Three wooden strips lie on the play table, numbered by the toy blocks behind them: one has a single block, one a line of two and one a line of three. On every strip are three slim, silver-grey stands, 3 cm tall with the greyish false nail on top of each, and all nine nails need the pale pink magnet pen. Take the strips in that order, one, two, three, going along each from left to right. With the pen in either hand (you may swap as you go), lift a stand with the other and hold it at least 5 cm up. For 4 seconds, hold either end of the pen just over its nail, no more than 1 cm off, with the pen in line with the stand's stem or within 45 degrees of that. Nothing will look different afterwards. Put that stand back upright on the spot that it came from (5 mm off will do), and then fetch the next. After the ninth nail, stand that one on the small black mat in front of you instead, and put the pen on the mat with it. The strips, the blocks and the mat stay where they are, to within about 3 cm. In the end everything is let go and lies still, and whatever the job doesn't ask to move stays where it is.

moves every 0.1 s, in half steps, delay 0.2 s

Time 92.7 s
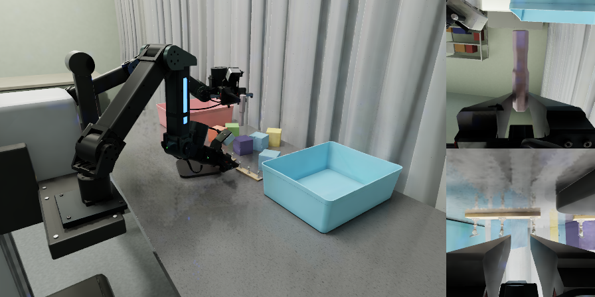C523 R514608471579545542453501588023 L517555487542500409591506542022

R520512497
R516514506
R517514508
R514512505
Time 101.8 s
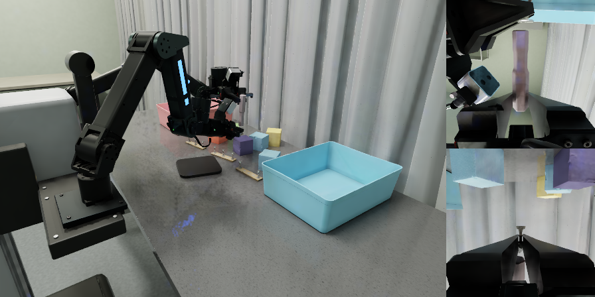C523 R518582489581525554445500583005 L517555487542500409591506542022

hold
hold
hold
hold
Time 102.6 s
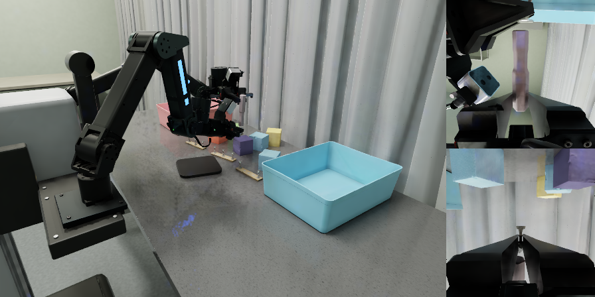C523 R518582489581525554445500583005 L517555487542500409591506542022

hold
hold
R500516500
R499532498
R507552479496504507496
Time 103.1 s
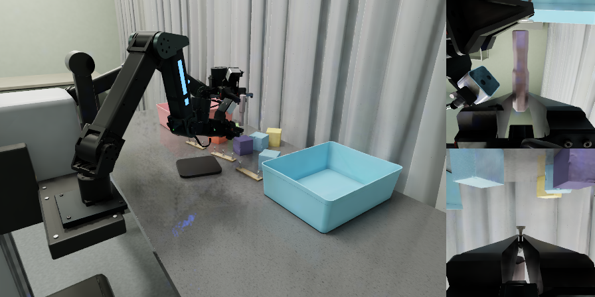C523 R518582489581525554445500583005 L517555487542500409591506542022

R514560461493508512496
R513548465493506512496
R514550459492506515496
R516552452491508519496
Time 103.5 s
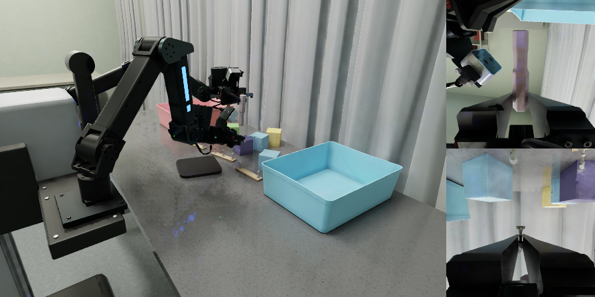C523 R520591483582530549448501585005 L517555487542500409591506542022

R518556445491510521496
R513560457492508517496
R503556474495504512496
R502550483496500509496
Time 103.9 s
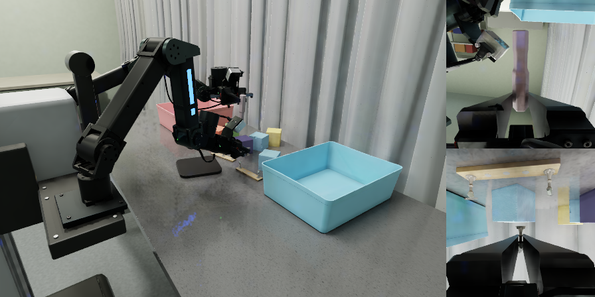C523 R523599474581540542454500589005 L517555487542500409591506542022

R504532491500500506496
R503526497
R501524502
R498526501
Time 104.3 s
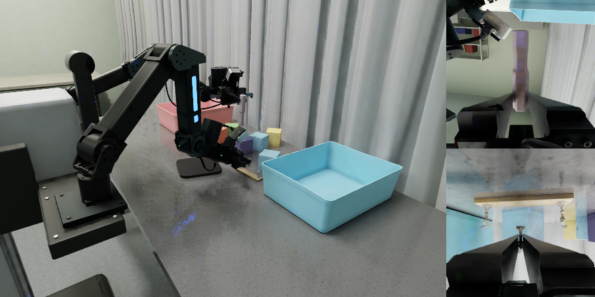C523 R523606472580544541454500589005 L517555487542500409591506542022

R498522501
R501520502
R501518502
R498520501
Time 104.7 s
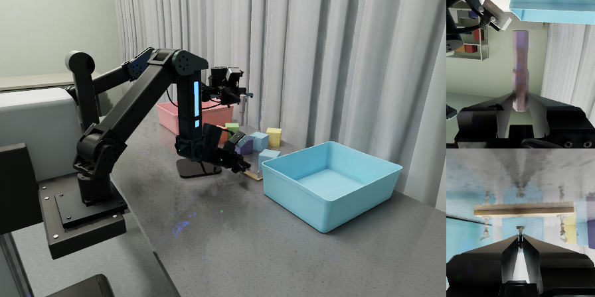C523 R523609472580544541454500589005 L517555487542500409591506542022

R498518501
R500512500
R501506502
R498506501
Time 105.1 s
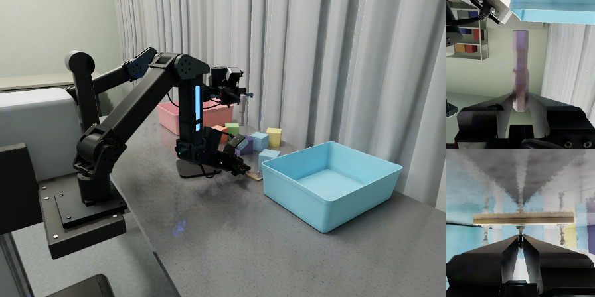C523 R523612472580544541454500589005 L517555487542500409591506542022

R498508501
R498508501
R498508501
R498506501
R500506500
R500506500
R499506498
R499506498
R499506498
R498504499
R499504498
R499504498
R499504498
R499504498501500502520
R499504498501500502520
R498504499498500501513
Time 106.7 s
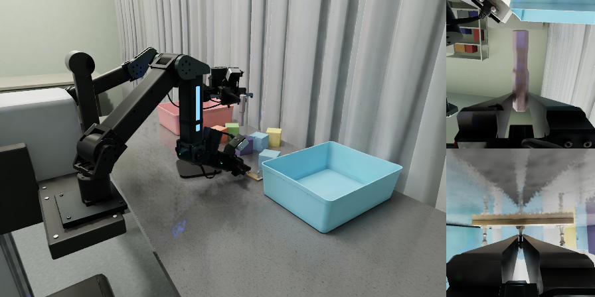C523 R523612472580544542454500589010 L517555486542500409591506542022

R498504499
R499504498
R499504498
R499504498
R488496493
R478488487
R470476481
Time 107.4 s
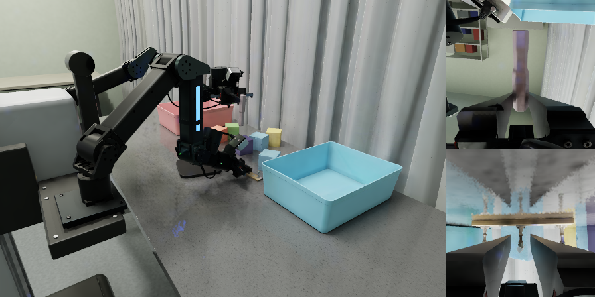C523 R523612471579545541454500589023 L517555486542500409591506542022

R471466479
R496474468502510499500
R521484461502516499500
R537498461500516500500
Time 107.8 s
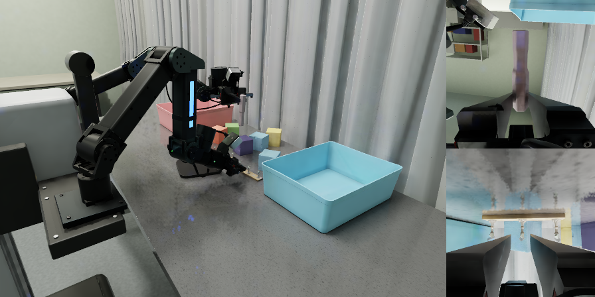C523 R518608467579545541454500589023 L517555486542500409591506542022

R539506469498514501500
R531506483500508500500
R523514494
R519518501
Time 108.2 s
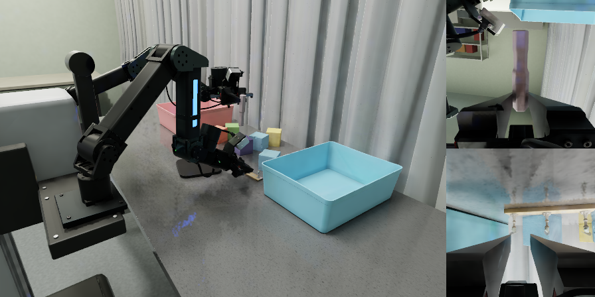C523 R524607462583545534462500592023 L517555486542500409591506542022

R516516506
R514514505
R509512502
R509512502
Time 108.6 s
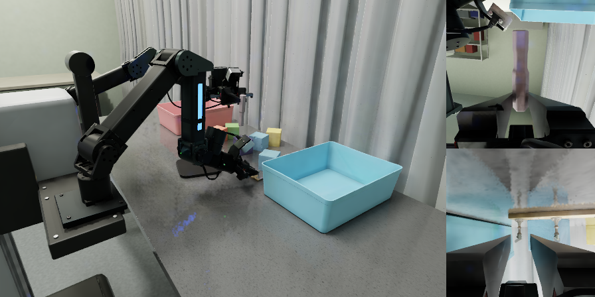C523 R528610462583544533463499593023 L517555486542500409591506542022

R509512504
R511512503
R507510502
R502508501
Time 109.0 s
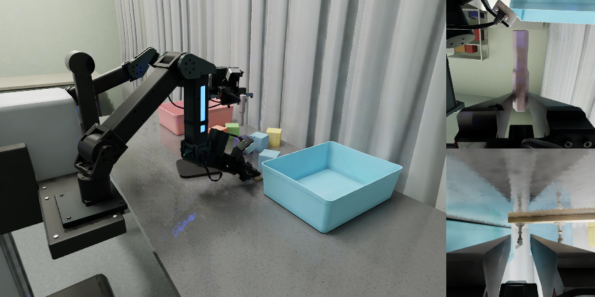C523 R530611463583544533463499593023 L517555486542500409591506542022

R500506500
R498506501
R498504501
R500504500
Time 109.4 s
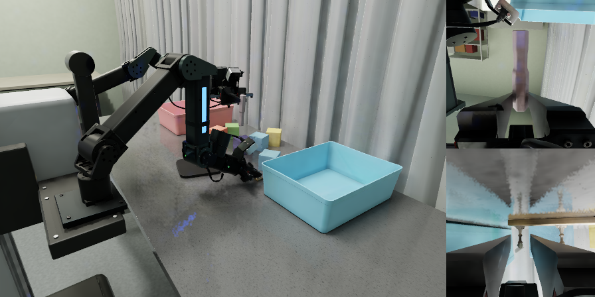C523 R531612463583545533463500593023 L517555486542500409591506542022

R500504500
hold
R498504499
R500504500
R500504500
R498504499
R498504499
hold
R498502499498500501477
R499502498498500501477
R499504498498500501491
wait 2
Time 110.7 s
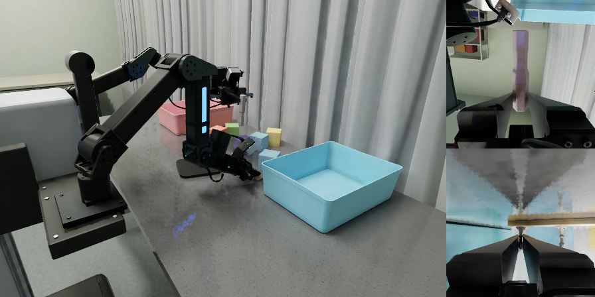C523 R531612463583545533463500593005 L517555486542500409591506542022

hold
R498488499
R498472499
R494448510499498498496
R491432521503496495496
R479440539506492490496
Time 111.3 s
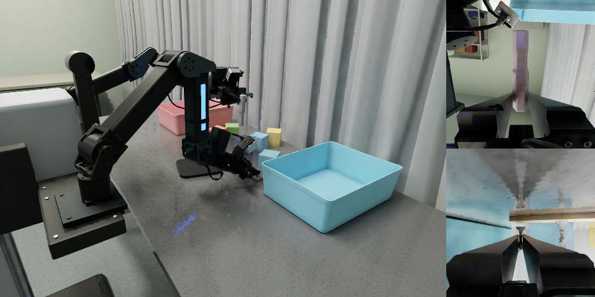C523 R530608463583545533462500593004 L517555486542500409591506542022

R472454549505490488496
R470462552505488488496
R473456555508488485496
R474452559510488483496
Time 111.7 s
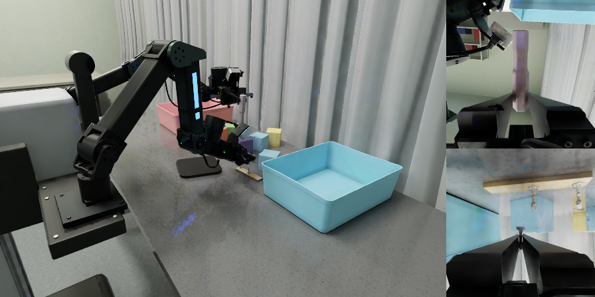C523 R525600472582540541455500589004 L517555486542500409591506542022

R473452559510488485496
R473454555508488485497
R475454552507490486497
R485452537506494490496
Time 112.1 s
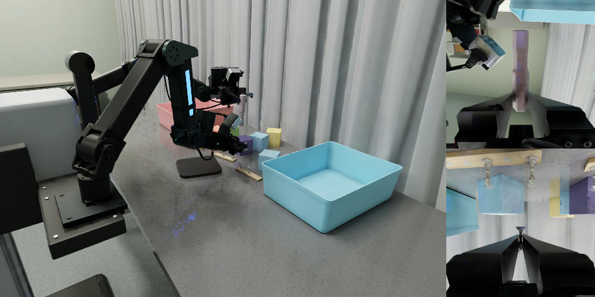C523 R520593483581531550447500585004 L517555486542500409591506542022

R495450520505496495497
R503456505
R503464503
R501480502
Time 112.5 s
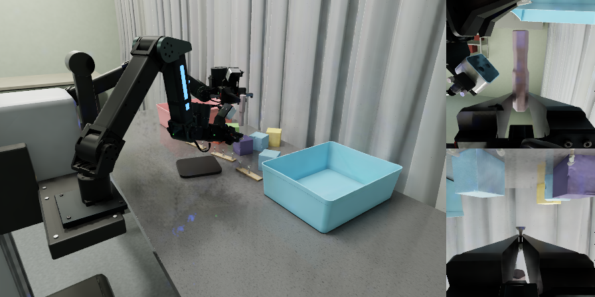C523 R518585488580526554445500583004 L517555486542500409591506542022

R500492500
hold
R500496500
R500496500
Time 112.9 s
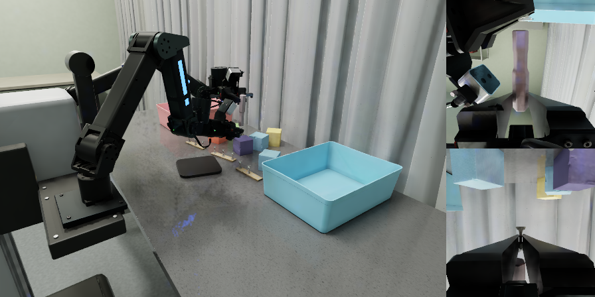C523 R518583488580526553445500583004 L517555486542500409591506542022

R500494500
R500494500
R500496500
hold
hold
R501496502
R501496502
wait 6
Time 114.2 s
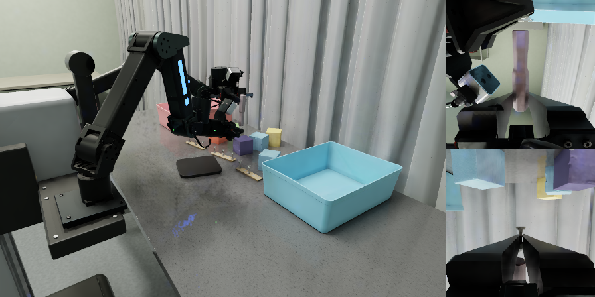C523 R518583488580526553445500583004 L517555486542500409591506542022

hold
hold
hold
hold
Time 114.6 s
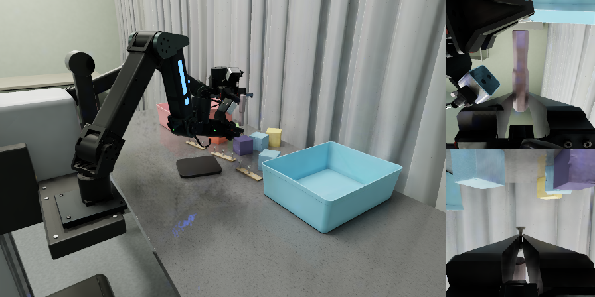C523 R518583488580526553445500583004 L517555486542500409591506542022

hold
hold
hold
hold
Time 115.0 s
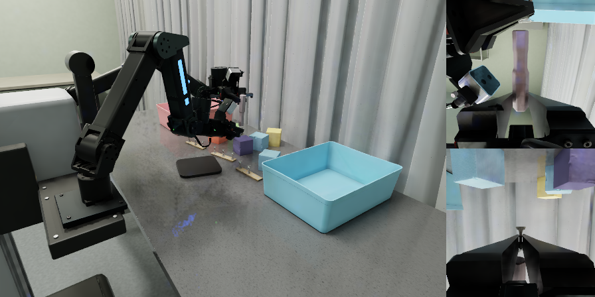C523 R518582488580526553445500583004 L517555486542500409591506542022

hold
hold
hold
hold
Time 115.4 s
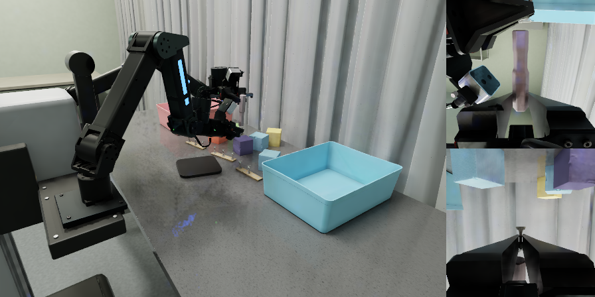C523 R518582488580526553445500583004 L517555486542500409591506542022

hold
hold
hold
hold
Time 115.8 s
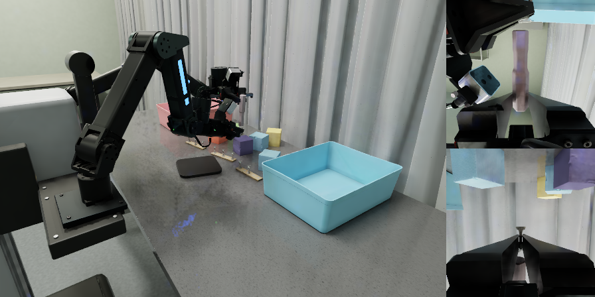C523 R518582488580526553445500583004 L517555486542500409591506542022

hold
hold
hold
hold
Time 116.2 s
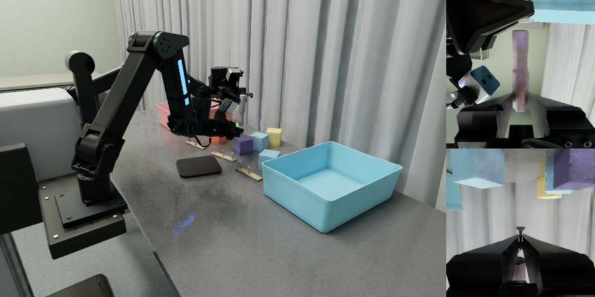C523 R518582488580526553445500583004 L517555486542500409591506542022

hold
hold
hold
hold
